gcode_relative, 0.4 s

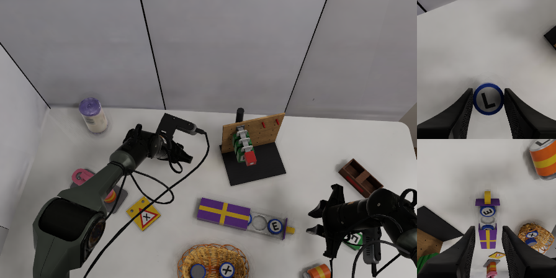R 280 -232 131, 8 37 -93, -98 21 0, 33. L 494 140 64, 37 -17 -91, -40 -92 1, 39. Camera 76 8 942, 46 3 -89, 5 -100 -1

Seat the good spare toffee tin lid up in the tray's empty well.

T2 G91 G1 X-68.3 Y-38.5 Z12.8 A0.9 B0.5 C-19.9 S0.0
